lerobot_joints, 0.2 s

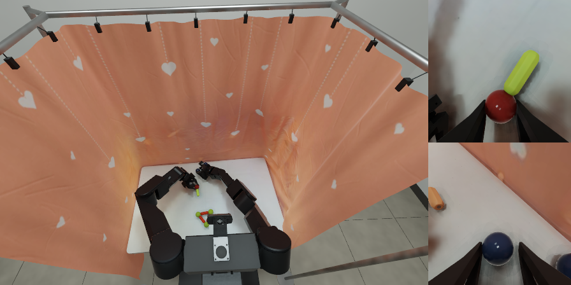R joints -51 -7 46 -26 -21 30 10, 606 124 21, 45 73 -51, 85 -53 0, 41. L joints 64 -29 -87 61 -34 -49 53, 475 141 26, -22 -59 -77, -65 68 -34, 33. Camera -117 26 1252, 63 -2 -78, -3 -100 -1
{"right_j1.pos": -51.0, "right_j2.pos": -6.8, "right_j3.pos": 46.0, "right_j4.pos": -25.7, "right_j5.pos": -21.5, "right_j6.pos": 30.4, "right_j7.pos": 10.5, "right_grip.pos": 41, "left_j1.pos": 64.2, "left_j2.pos": -29.0, "left_j3.pos": -87.5, "left_j4.pos": 60.9, "left_j5.pos": -34.0, "left_j6.pos": -48.8, "left_j7.pos": 53.3, "left_grip.pos": 33}

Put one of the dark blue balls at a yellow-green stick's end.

{"right_j1.pos": -50.9, "right_j2.pos": -6.5, "right_j3.pos": 47.8, "right_j4.pos": -26.4, "right_j5.pos": -23.6, "right_j6.pos": 29.7, "right_j7.pos": 10.3, "right_grip.pos": 26, "left_j1.pos": 64.2, "left_j2.pos": -29.0, "left_j3.pos": -87.5, "left_j4.pos": 60.9, "left_j5.pos": -34.0, "left_j6.pos": -48.8, "left_j7.pos": 53.3, "left_grip.pos": 26}
